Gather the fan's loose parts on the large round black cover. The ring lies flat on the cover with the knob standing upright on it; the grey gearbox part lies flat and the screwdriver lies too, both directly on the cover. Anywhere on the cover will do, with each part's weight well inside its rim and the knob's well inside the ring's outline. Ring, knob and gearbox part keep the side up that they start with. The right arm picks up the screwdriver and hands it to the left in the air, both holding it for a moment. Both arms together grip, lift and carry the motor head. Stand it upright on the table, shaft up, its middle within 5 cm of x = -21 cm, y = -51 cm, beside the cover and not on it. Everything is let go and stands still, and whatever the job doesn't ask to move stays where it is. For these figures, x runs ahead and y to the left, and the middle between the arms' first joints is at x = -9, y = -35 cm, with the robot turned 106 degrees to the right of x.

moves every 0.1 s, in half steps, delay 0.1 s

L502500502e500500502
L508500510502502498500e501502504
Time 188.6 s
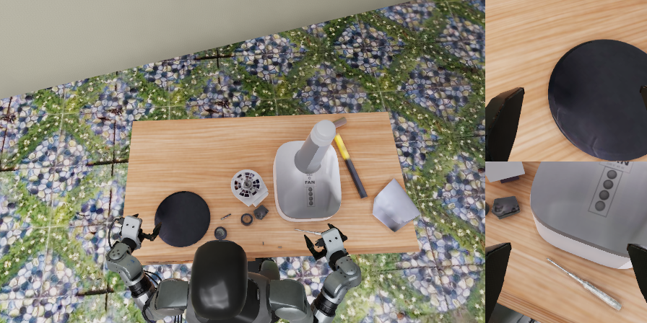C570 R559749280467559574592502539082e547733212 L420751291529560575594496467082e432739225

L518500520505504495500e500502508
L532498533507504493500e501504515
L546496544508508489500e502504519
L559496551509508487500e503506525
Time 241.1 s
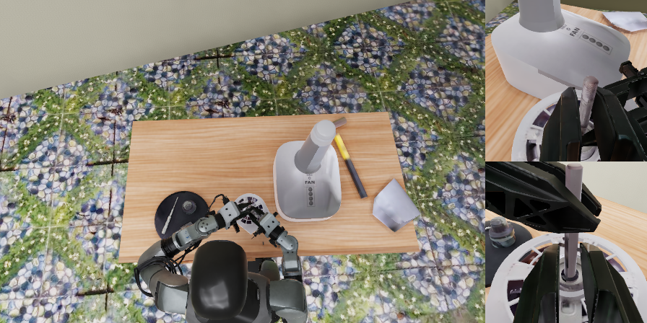C570 R502751296428514568569503572013e537739218 L508742296586527543545497411010e429733254

R501524443 L504526440
R500530441 L502532439
R499534457 L501536453
R499534467 L503536466
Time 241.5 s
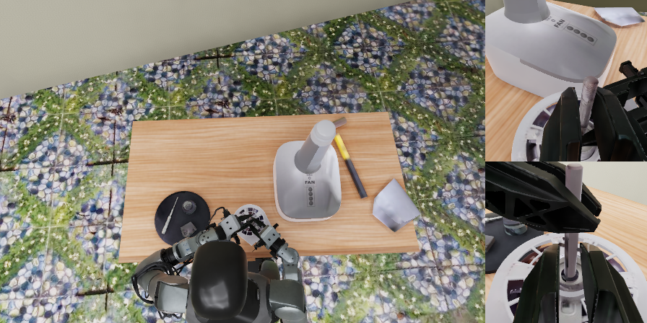C570 R502753289428513568569501572013e536736211 L508744288586526543545499411010e428735248

R497536473 L502538470
R499534475 L501538474
R498526479 L501530478
R497526483 L502528482
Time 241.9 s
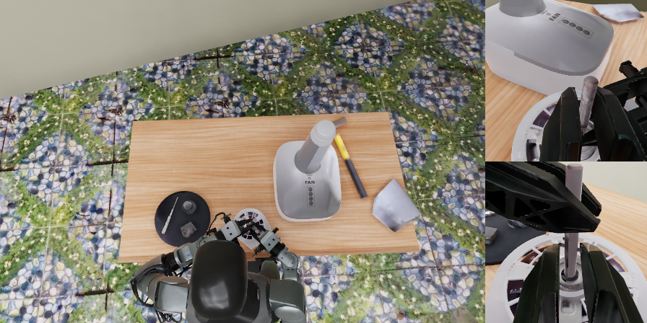C570 R502757287428513568569501572013e536736210 L508748286586526543545499411010e428736246

R497524485 L501528484497504504491
R497526487494498499490 L501530484
R497526487 L499528484
R497526485494498499490 L499528484
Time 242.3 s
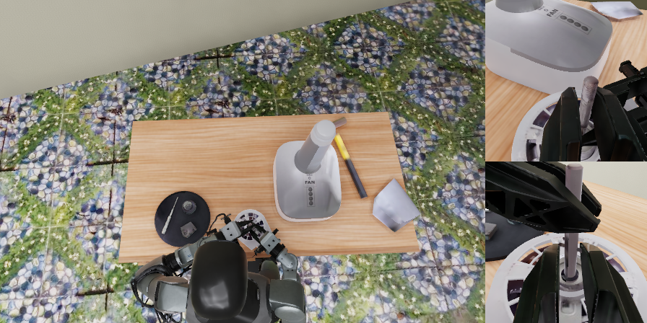C570 R502759286428512568569500572013e536736211 L508750286586526543545500411010e428736245

R497526485494500499490 L499528484
R499522485494500499490 L501526484
R498518487494500499490 L501520486
R497516487492498498490 L501520486
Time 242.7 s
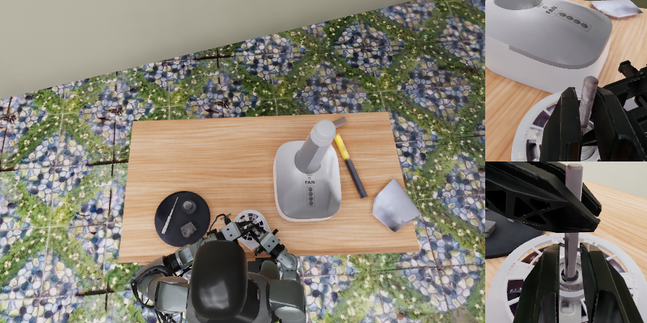C570 R503760286428512569569500572013e536736211 L509751286587525543544500410010e428736244

R497516487492498498490 L499520484495502503491
R497516485492498498490 L499520484495502503491
R497516485492498498490 L499520484495502503491
R497516487492500498490 L499518485495502505491
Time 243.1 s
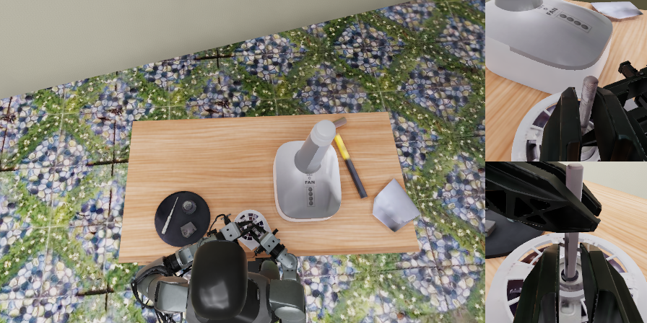C570 R503760286428512569569499572013e536736211 L509751285587524543544500410010e428736244

R498516489492500498490 L498518489495502505491
R500514492492500498490 L498516489495502505491
R499512494494500499490 L500516492495502505491
R499510496 L500514492495502505491
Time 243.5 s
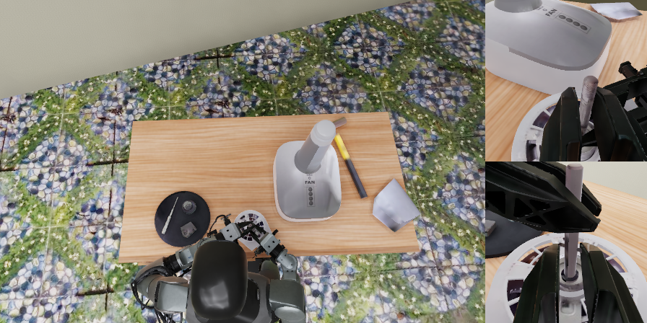C570 R503760286429512569569500572013e535736211 L509751285587524543544500410010e428736244

R499508496 L500514492495502505491
R499508496496498499532 L498516491495502505535
R499508496496498499532 L498516491495502505535
R499504496498498500525 L496514497497498504527
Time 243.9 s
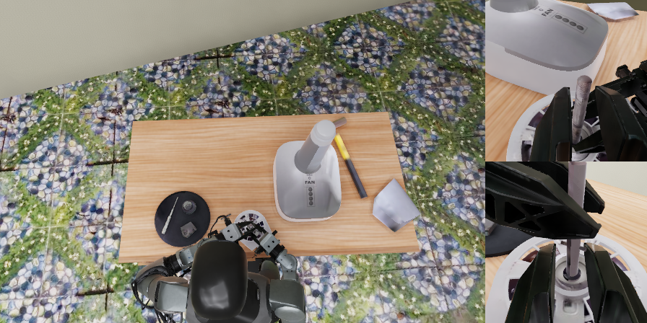C570 R502761286429513569569501572040e535736211 L510752283588525540542498409040e428737244

R502502498500500500506 L493510505499496504507
L494506507
L494504507
L497500505
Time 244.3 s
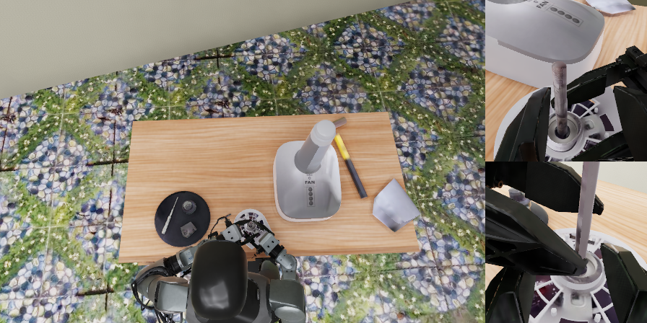C570 R502761286429513569569501572043e536736210 L509753283588527540542498409044e427736243

R515486487 L480480498
R528474475 L465464491
R544448464 L451438482
R548434463 L450420477
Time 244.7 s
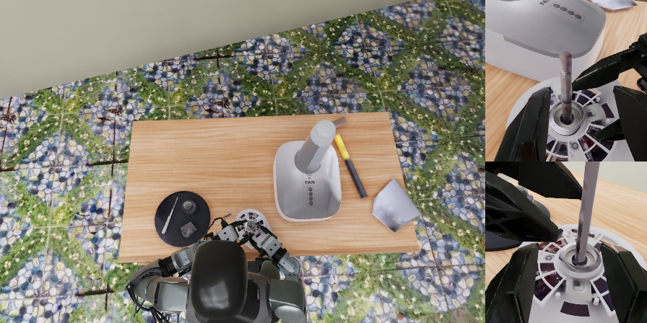C570 R506759281428514568569501572043e537733207 L504750281587528540542499409044e423732242

R541434470 L459422481
R531440480 L473430484
R518462493 L487456493
R511480498 L495476497
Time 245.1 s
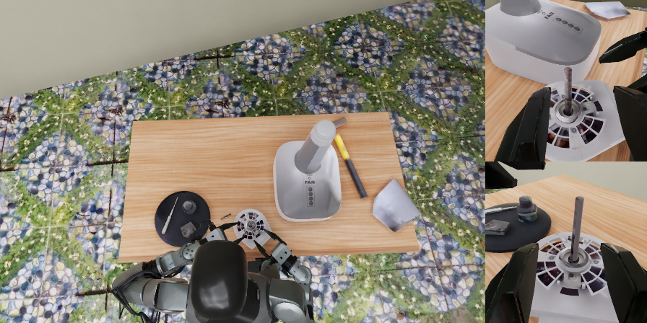C570 R511749276428513568569500572043e540728201 L497740278587528540542499409044e416724240

R506494501 L502488502
R504496501 L500494500
R504498501 L500496502
R504498501 L500496502
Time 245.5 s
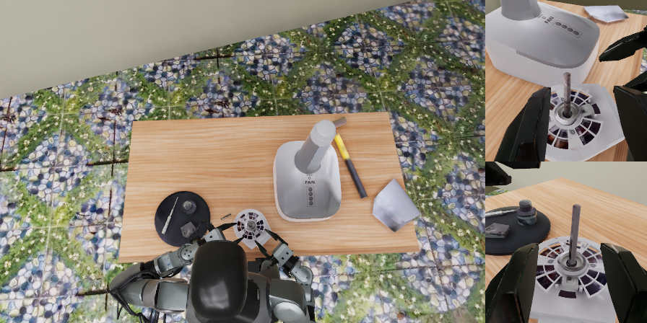C570 R512749276428513568569500572043e540727201 L497739278588527540542499409044e415723240

hold
hold
hold
hold
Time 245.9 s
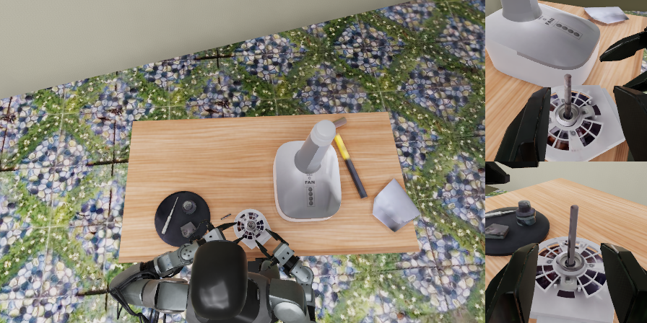C570 R512749277429513569569501572043e540727201 L497738278588526541542499409044e415723240

hold
hold
hold
hold
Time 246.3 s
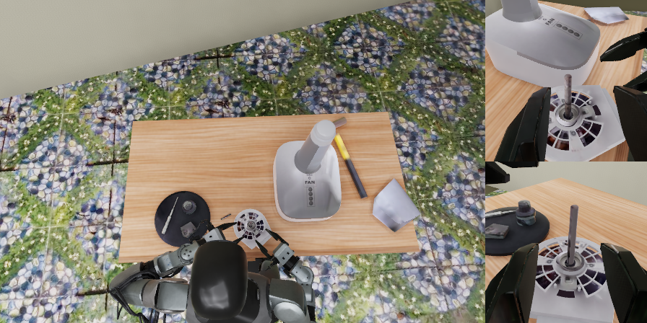C570 R512749277429513569569501572043e540727201 L497738278588526541542499409044e415723240

hold
hold
hold
hold
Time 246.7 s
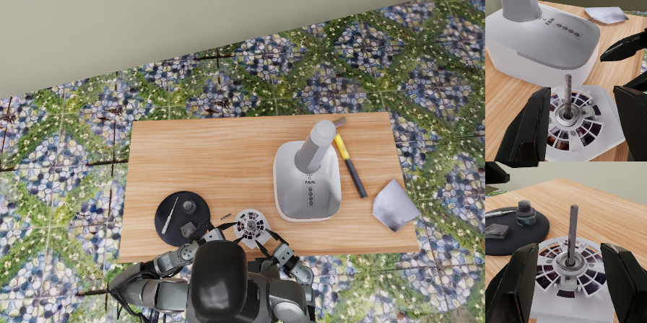C570 R512749277429513569569501572043e540727201 L497738278588526541542499409044e415723240

hold
hold
hold
hold
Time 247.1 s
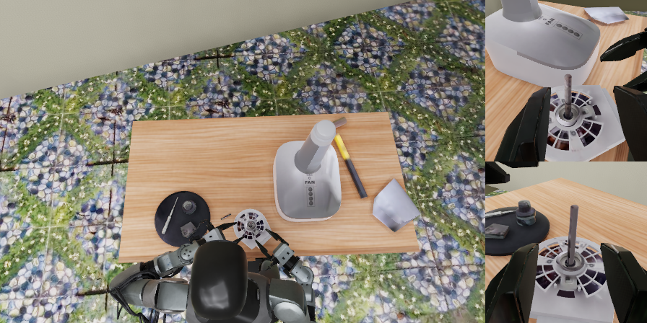C570 R512749277429513569569501572043e540727201 L497738278588526541542499409044e415723240

done
